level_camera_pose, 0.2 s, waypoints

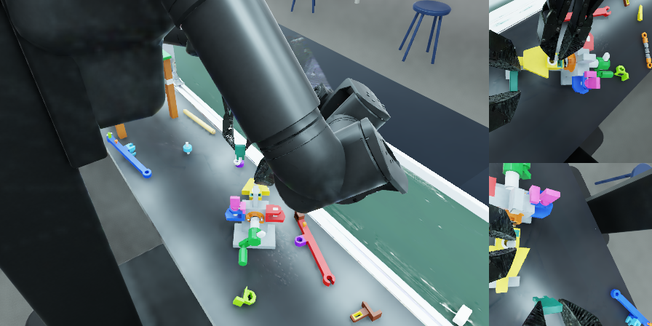R 34 600 622, -58 81 -1, -4 -1 100, 11. L -11 559 698, -2 87 -49, -100 1 6, 26. Camera 717, 0 66 75, 100 0 0
R509650405442581499496499600011 L497640425498587451400501506026

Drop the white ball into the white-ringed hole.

R509651405442581499496499600000 L497640424498587451400501506000
